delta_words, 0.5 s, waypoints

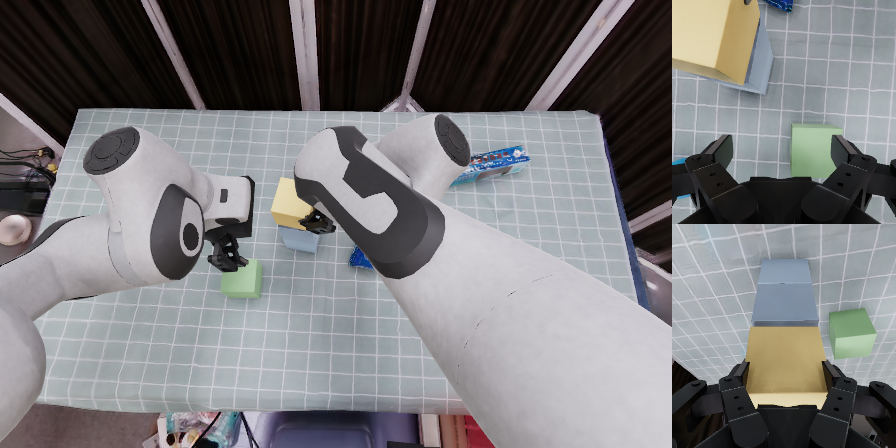R -44 645 287, -56 82 11, -20 -1 -98, 58. L -168 675 230, 23 97 2, 1 2 -100, 85. Camera 842, 1 93 36, 100 -1 0

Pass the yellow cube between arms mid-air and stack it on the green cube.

R right 3 up 20 away 5 ccw 10 close 40 L right 33 up 70 away 43 tipnear 1 cw 2 tipright 15 open 1
